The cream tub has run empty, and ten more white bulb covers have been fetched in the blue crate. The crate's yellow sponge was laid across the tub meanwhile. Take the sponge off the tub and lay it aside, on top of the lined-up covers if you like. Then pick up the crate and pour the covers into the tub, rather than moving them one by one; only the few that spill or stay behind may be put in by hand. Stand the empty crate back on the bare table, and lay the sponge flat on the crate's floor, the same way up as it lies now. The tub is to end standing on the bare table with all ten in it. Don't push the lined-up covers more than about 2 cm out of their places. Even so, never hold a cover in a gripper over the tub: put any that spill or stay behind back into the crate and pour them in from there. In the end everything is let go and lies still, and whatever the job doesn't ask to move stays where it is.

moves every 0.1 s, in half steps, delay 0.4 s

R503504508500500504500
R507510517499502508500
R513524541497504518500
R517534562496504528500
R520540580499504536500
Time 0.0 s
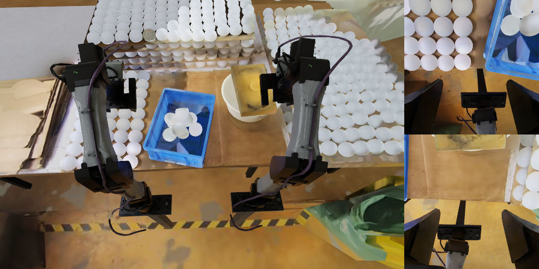C561 R567648369496585553600500509087 L431650363501588547600498501087

R517534588505502541500
R509516581511500537500
R509510583515498537500
R509510585517498538500
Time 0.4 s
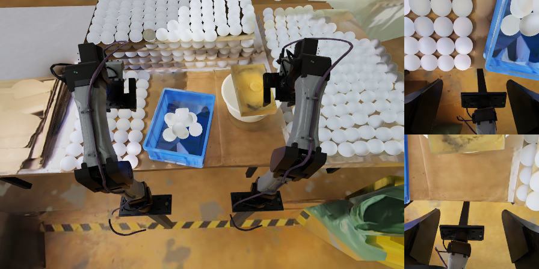C561 R572654374492587548600507504087 L431650363501588547600498501087

R510512579515498537500
R513516581517496539500
R513516581519496540500
R514512577521496538500
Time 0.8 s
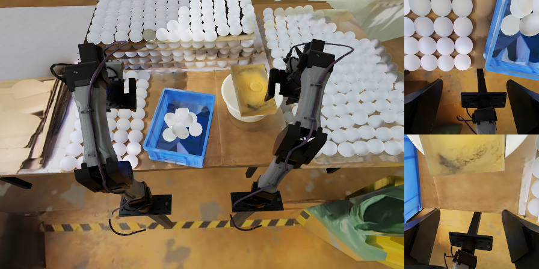C561 R577662385479586547597524499087 L431650363501588547600498501087

R516514578523496538500
R516512576523494538500
R516508574523494536500
R508498555520494528500
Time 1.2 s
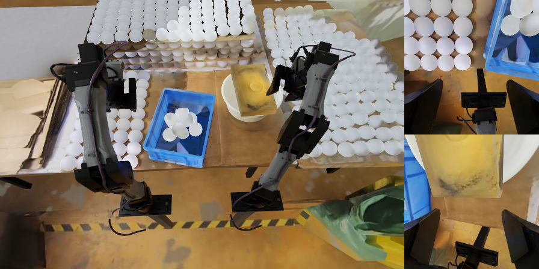C561 R582669397465579550591542497087 L431650363501588547600498501087

R502494544520494526500
R501490538520494524500
R505490539520496522500
R507496537516496519500
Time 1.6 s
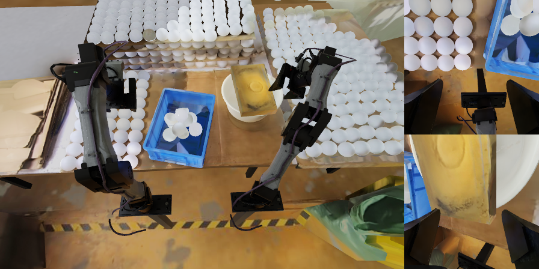C561 R587675405456572554585553499087 L431650363501588547600498501087

R506496531515496517500
R502492528513496517500
R502490524513496517500
R504490524513496515500
